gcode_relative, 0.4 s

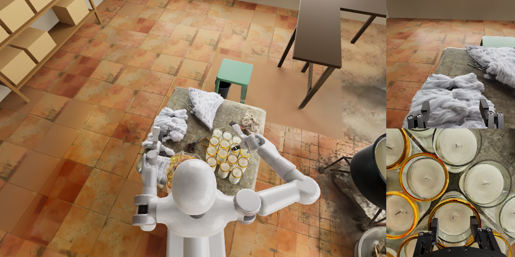R 434 -291 185, 30 16 -94, 43 -90 -2, 45. L 567 216 242, 96 -15 -24, -15 -99 2, 71. Camera -113 5 1454, 49 0 -87, -2 -100 -1

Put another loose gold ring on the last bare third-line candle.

T1 G91 G1 X-0.5 Y0.2 Z-5.3 A0.0 B-0.1 C0.1 S54.5
